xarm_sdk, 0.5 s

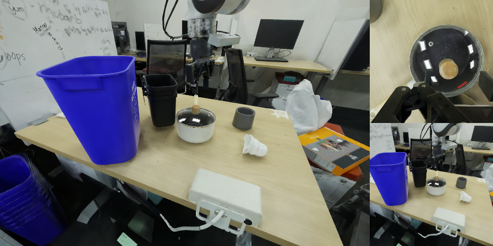R 716 53 208, -7 -2 -100, -17 98 -1, 66. Camera 333 447 397, 65 -54 -53, -63 -78 2
arm.set_servo_cartesian([715.5, 53.4, 207.9, -179.7, -3.9, -170.0])
arm.set_gripper_position(634)

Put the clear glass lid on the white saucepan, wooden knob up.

arm.set_servo_cartesian([718.4, 54.9, 208.6, -180.2, -4.0, -169.6])
